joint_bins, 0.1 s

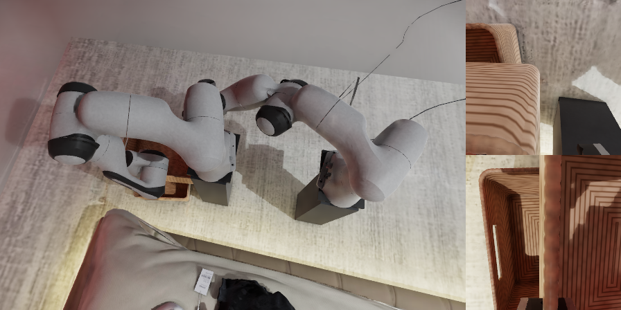R joints -76 67 -1 -140 9 200 45, 36 -527 258, -9 12 -99, -99 -10 8, 5. L joints -120 90 9 -56 23 129 82, -215 -362 251, 50 -3 -87, -8 99 -8, 45. Camera 319 -104 1493, -34 -7 -94, -20 98 0

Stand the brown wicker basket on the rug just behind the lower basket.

128 128 128 128 128 128 128 0 128 128 128 128 128 128 128 153
